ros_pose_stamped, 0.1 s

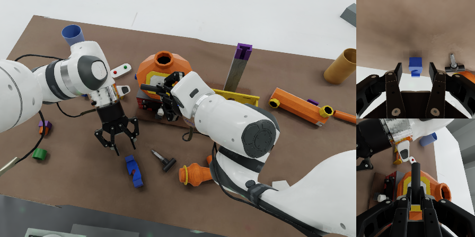R 492 115 226, 53 65 -54, 71 -1 70, 17. L 359 215 45, -59 -39 -71, 56 -83 0, 52. Camera 140 4 763, 45 8 -89, 19 -98 1
right_pose: {position: {x: 0.4920, y: 0.1149, z: 0.2258}, orientation: {x: 0.522, y: 0.704, z: 0.481, w: 0.022}}
right_gripper: {position: 0.0167}
left_pose: {position: {x: 0.3590, y: 0.2147, z: 0.0448}, orientation: {x: 0.884, y: 0.269, z: -0.366, w: 0.110}}
left_gripper: {position: 0.0522}

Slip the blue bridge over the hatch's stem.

right_pose: {position: {x: 0.4920, y: 0.1149, z: 0.2258}, orientation: {x: 0.522, y: 0.704, z: 0.481, w: 0.023}}
right_gripper: {position: 0.0002}
left_pose: {position: {x: 0.3573, y: 0.2147, z: 0.0470}, orientation: {x: 0.883, y: 0.270, z: -0.368, w: 0.110}}
left_gripper: {position: 0.0524}
